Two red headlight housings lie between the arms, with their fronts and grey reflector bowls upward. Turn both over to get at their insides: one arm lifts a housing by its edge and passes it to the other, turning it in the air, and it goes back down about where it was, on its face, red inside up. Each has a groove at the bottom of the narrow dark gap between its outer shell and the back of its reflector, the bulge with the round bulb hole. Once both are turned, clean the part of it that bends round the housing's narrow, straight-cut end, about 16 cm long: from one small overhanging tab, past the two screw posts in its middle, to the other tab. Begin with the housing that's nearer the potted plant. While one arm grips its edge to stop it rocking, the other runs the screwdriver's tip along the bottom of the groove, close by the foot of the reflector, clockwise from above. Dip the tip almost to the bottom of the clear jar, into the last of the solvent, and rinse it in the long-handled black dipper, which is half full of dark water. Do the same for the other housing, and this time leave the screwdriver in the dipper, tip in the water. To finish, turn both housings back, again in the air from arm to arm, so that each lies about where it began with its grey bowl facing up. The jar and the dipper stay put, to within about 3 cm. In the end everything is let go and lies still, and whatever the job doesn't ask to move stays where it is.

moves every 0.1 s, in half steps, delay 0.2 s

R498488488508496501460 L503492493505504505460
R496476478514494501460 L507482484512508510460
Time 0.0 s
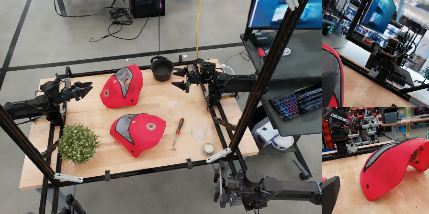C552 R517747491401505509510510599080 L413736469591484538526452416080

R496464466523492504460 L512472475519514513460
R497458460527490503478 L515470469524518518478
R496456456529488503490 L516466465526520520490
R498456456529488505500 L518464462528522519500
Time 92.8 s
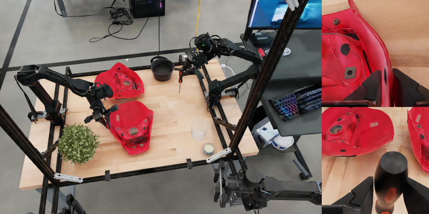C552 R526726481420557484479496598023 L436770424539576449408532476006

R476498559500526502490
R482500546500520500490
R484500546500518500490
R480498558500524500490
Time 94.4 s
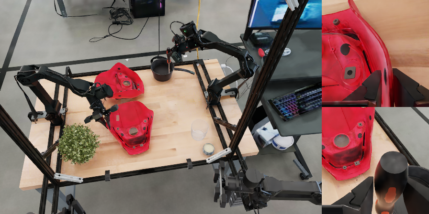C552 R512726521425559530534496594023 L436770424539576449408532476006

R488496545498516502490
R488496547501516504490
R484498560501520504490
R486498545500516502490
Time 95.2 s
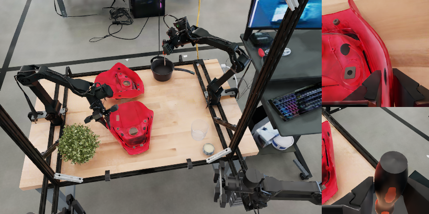C552 R505728541433558547556497583023 L436770424539576449408532476006

R490548522500506502490
R491568518
R497572507
R498546500
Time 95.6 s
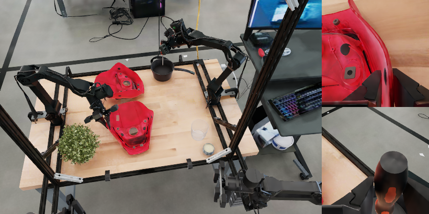C552 R503736546435557551560498580023 L436770424539576449408532476006

R500544500
R498554500
R500560500
R498546500
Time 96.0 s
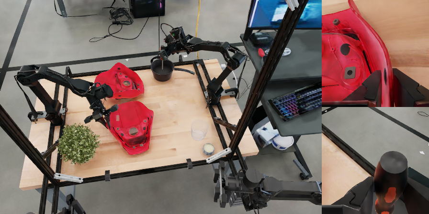C552 R503748546435557550560498580023 L436770424539576449408532476006

R493522493
R485506482
R487498484
R494498491
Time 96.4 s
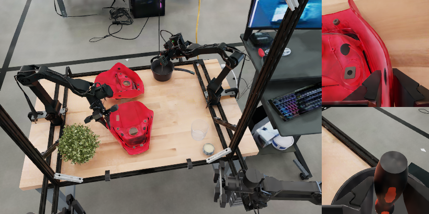C552 R502754545435557550560498580023 L436770424539576449408532476006

R508498511
R516498521
R519496527
R514496522
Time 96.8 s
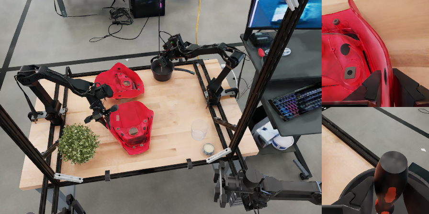C552 R503754546436557551561498579023 L436770424539576449408532476006

R513498516
R506498509
R500498500
R497498496
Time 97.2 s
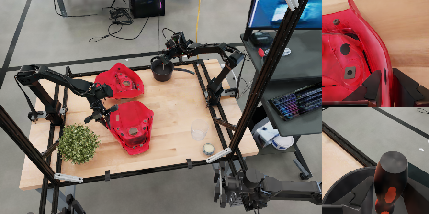C552 R506754549436557551561498579023 L436770424539576449408532476006

R495498493
R492498491
R493496493
R495498493
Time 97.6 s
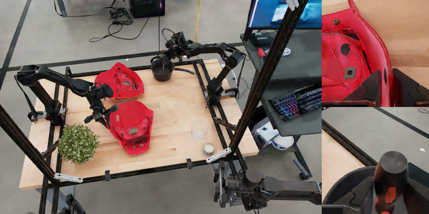C552 R504754548435557550560498580023 L436770424539576449408532476006

R495496493
R495498493
R497498496
hold
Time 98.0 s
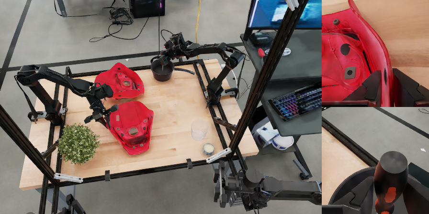C552 R503754546435557550560498580023 L436770424539576449408532476006

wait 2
L500500500500500500521
L500500500500500500521
L500500500500500500517
hold
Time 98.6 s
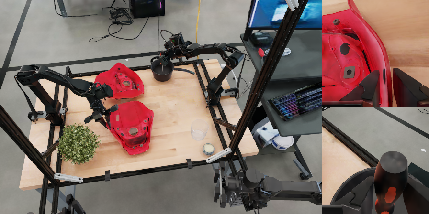C552 R503754546435557550560498580023 L436770424540576449408532476024

hold
hold
hold
R500476500 L492486510
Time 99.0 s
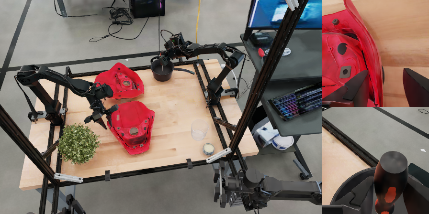C552 R503754546435557550560498580023 L436770424540576449408532476026

R500452500 L483472519
R500436500 L475452533
R502434498 L473440540500498498500
R501432496 L478436549500484498500
